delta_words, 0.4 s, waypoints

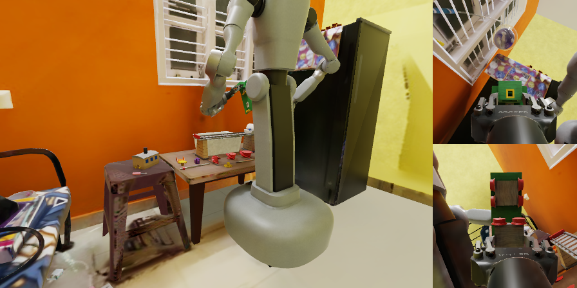R 277 77 1359, -87 -3 -49, -44 49 75, 60. L 154 -38 1359, 65 -39 65, 44 -50 -74, 48. Camera 450, 0 25 97, 100 -1 0

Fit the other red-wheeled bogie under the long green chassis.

R left 15 up 3 near 13 tipnear 1 close 41 L right 0 close 45
